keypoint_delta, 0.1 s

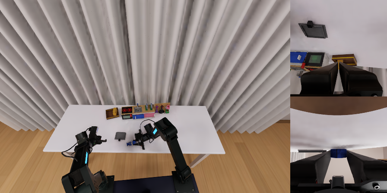R -96 1005 390, -84 51 -18, 21 -1 -98, 30. L -341 862 376, 14 74 65, -99 12 8, 0. Camera 1016, 0 73 68, 100 0 0

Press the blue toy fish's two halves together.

R494502499502500489496500514 L500500500
